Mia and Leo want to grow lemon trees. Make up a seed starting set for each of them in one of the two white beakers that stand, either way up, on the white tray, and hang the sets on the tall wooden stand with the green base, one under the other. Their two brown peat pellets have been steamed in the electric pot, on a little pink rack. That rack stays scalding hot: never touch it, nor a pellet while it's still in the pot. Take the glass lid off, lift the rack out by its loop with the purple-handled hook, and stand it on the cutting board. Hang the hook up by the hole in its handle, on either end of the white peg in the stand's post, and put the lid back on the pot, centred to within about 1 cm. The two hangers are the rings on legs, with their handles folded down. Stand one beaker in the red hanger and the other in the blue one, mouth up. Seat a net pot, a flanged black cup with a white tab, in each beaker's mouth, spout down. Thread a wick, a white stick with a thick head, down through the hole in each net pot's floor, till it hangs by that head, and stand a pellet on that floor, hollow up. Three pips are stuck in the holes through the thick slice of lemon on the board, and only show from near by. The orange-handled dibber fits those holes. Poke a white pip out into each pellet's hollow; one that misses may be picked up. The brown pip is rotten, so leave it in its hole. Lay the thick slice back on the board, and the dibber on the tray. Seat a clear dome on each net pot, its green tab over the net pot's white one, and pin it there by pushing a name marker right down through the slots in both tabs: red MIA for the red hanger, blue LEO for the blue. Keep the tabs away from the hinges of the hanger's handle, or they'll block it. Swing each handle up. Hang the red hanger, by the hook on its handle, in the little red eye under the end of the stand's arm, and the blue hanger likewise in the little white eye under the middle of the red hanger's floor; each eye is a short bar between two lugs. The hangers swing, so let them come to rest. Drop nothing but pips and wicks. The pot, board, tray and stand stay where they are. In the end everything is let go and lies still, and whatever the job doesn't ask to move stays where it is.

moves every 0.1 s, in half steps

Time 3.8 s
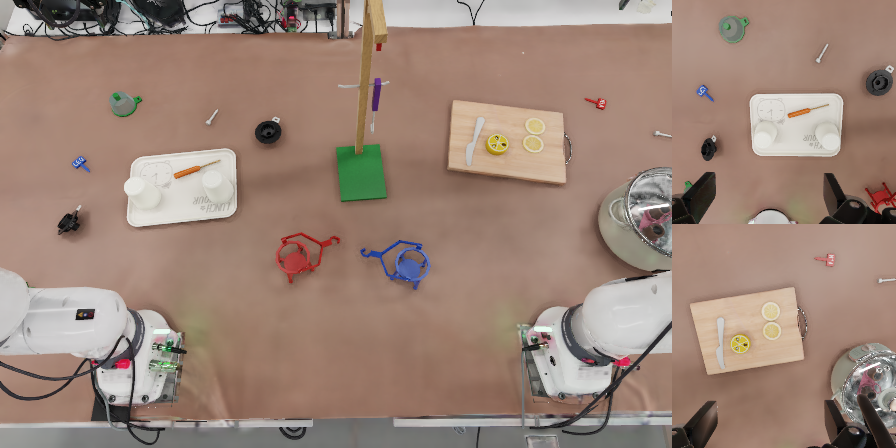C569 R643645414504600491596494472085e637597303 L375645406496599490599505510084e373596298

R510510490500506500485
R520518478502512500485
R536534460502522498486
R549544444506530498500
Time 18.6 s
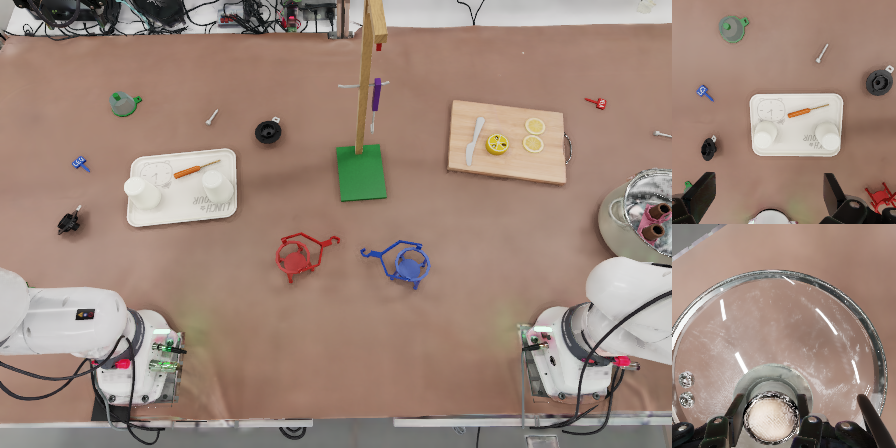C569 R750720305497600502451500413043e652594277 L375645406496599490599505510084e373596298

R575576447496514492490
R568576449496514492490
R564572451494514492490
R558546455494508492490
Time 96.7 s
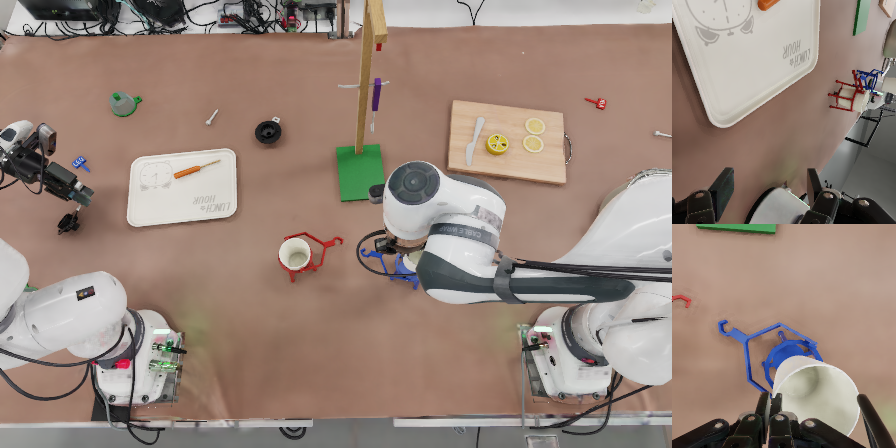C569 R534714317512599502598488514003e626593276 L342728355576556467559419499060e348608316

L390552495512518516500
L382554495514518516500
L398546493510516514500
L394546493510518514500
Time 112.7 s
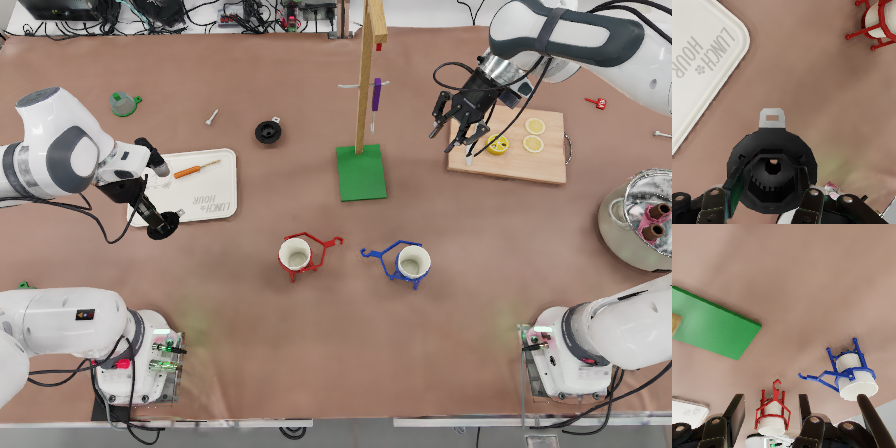C569 R556704381452579461561498421046e624599306 L396716334519596478565471430044e377600242

R480470542484522512500 L586484489508500502490
R478470544486522512500 L588484489508500502490
R474470548486524514500 L594484487510500502490
R469466554486526516500 L606484485510502502490
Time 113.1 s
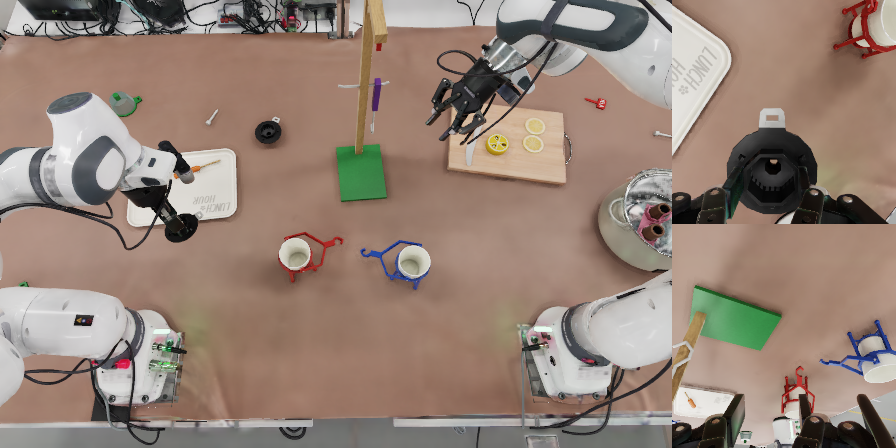C569 R553702388442573464552499414046e624600309 L407715332514597481563476426044e375601239

R476470544488520512500 L588484487508500500490
R474472546488522512500 L592482485508500500490e496508486
R466470550490524514500 L598480487508502500490e500504492
R459468556490528516500 L612480487508502502490
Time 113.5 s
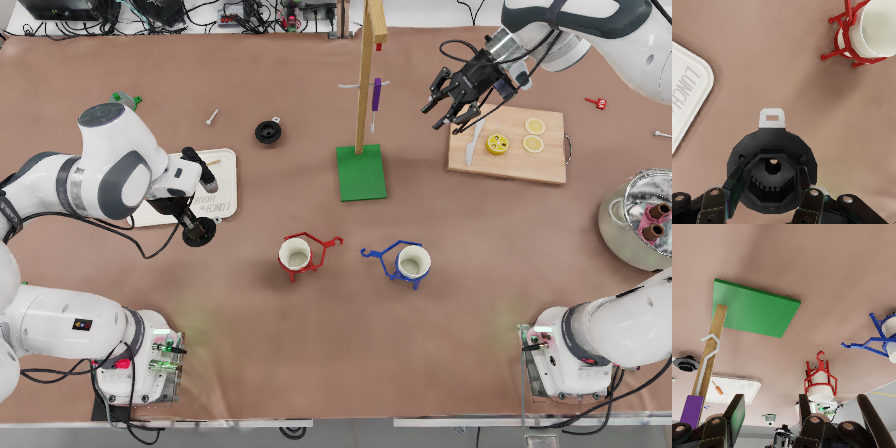C569 R549699395434568469542499409046e624601312 L418716330510598485561482423044e375602237

R468474546492522512500 L596478489506502500490
R466476546492524512500 L602480487506502500490
R460474548492526514500 L608482485504502498490
R452472552492528518500 L622486483504502498490
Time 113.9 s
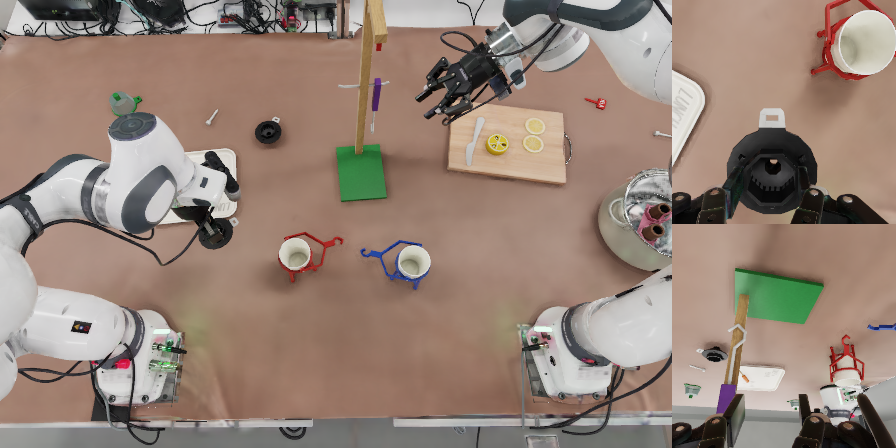C569 R545697401426563476531500405046e623602313 L428715329506599491558490419044e376602236

R460476540492522514500 L606488483
R456478536494520514500 L612492481498502498490
R450476536494522514500 L618496481498504498490
R444474537494524516500 L630498477498504498490
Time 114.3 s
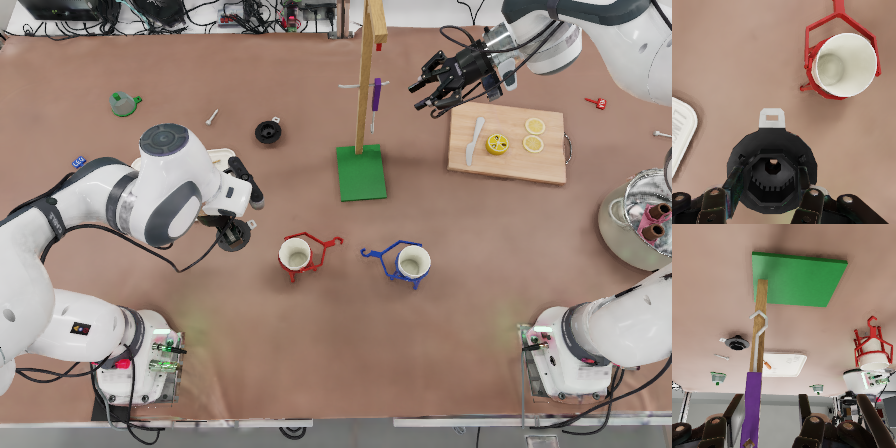C569 R540695407419557484520501402046e623603314 L438714327503600497555496417044e377602237

R454478528494518512500 L614498479
R460482522494516510500 L614500477496502498490
R462482520494516510500 L616500479498504498490
R462482520496516510500 L616502479498504500490
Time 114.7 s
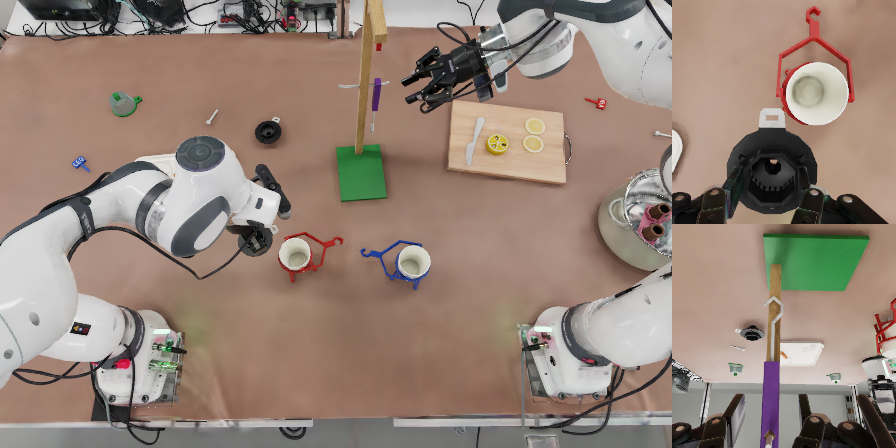C569 R535694410416553490512502401046e622603315 L451716325502600500552499415044e380600242

R468484512496512508500 L596500483
R476486506496506506500 L586502489496502502490
R482486500496504504500 L576504495496502502490
R486486500 L572506495
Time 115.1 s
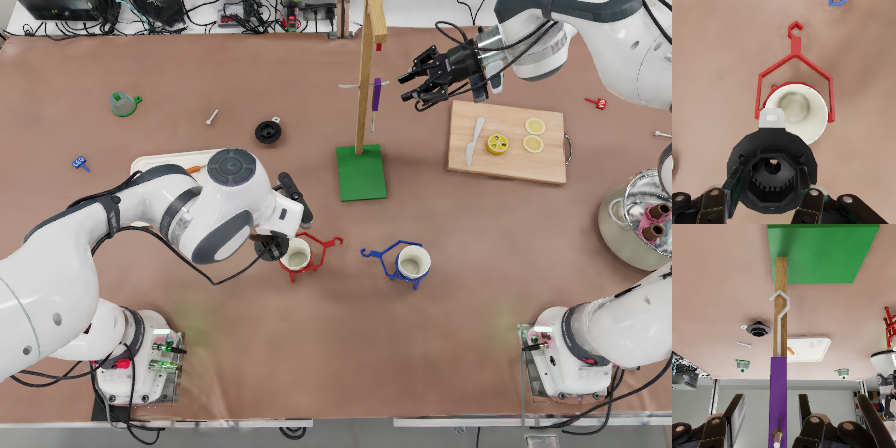C569 R534694412414551493509502400046e621603315 L459717323500600502549502413044e383598247

R486486500 L568504493496500500490
R486486500 L560502495
R488488500 L550502494
R492490500 L542506496494496498490
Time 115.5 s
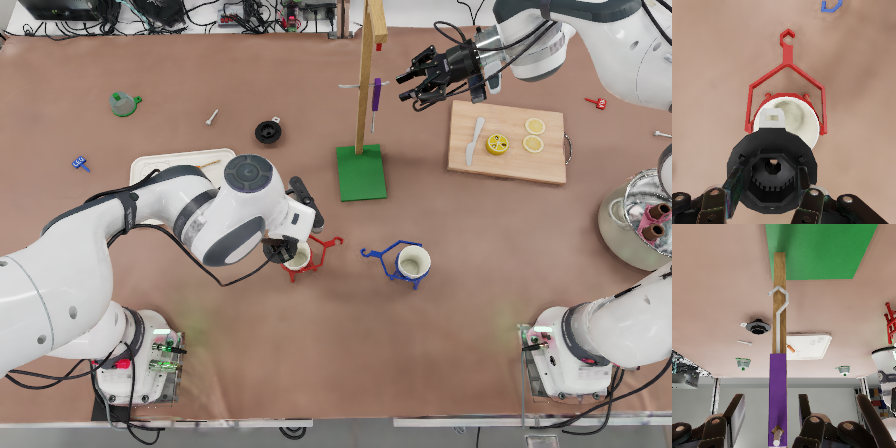C569 R532693411414550493508500400046e621603315 L463719322499600503548503412044e386597251

R496492502 L538508498494496498490
R500492502 L536510496494496498490
R502494502 L536512496494496496490
R502496502 L534508496494496496490
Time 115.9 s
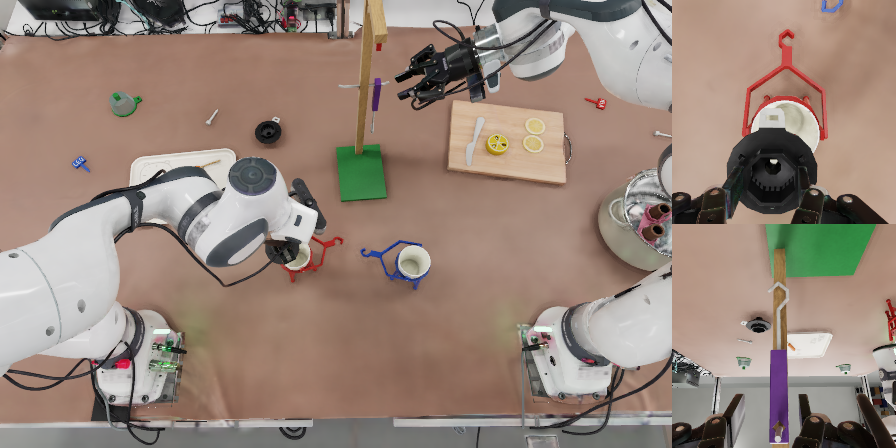C569 R531692412414550493508500400046e621603315 L464721322499600503548503412044e387597253

L532504496494496496490
L528500496494496498490
L528498496496496498490
L528496496496496498490
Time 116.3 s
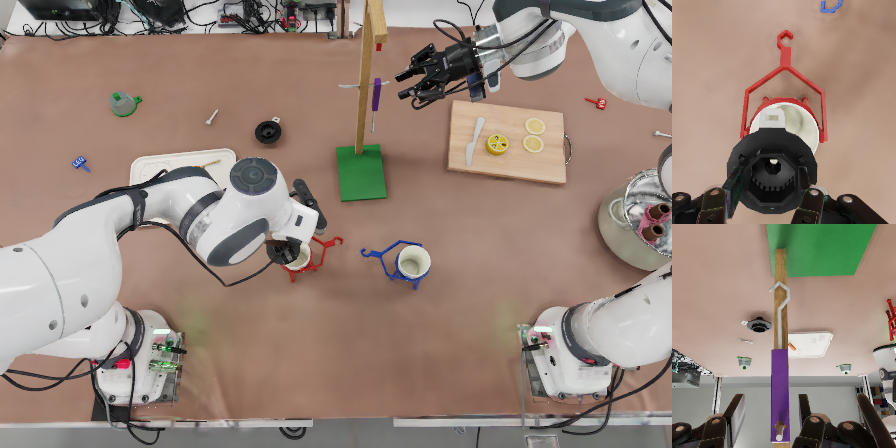C569 R532692412414550493508500400046e621603315 L465722323499600503548503412044e387596255

L528496496496496498490
L526494494494496498490
L522496496494498498490
L514498496
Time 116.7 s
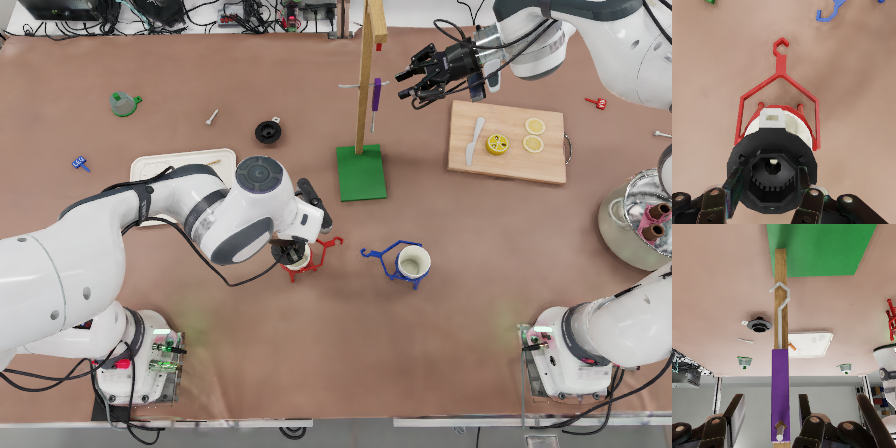C569 R532692412414550493508500400046e621603315 L468722322500600501549501413044e387596257

L506498498
hold
L494498502
L492496502
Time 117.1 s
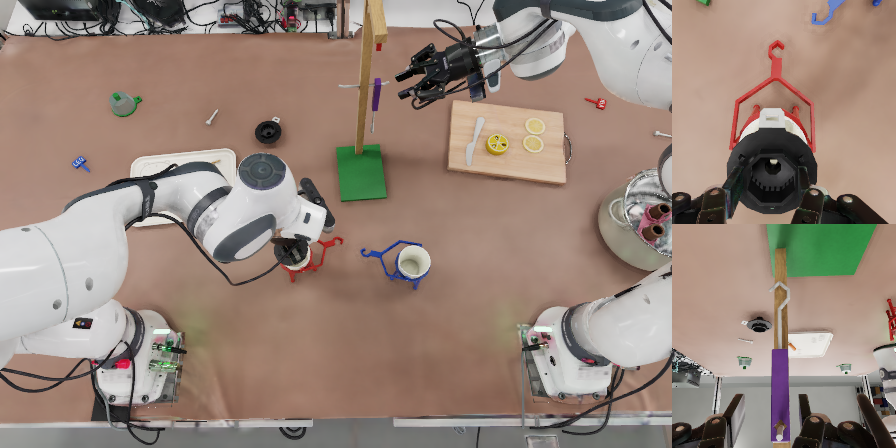C569 R532692412414550493508500400046e621603315 L469722322501600499550499413044e388595260

L492496500
L492496500
L492496500
L494498500
L494498500
L494498500
L496496500
L496496500
L496496500
L502502504504504500490
L508508508504508500490
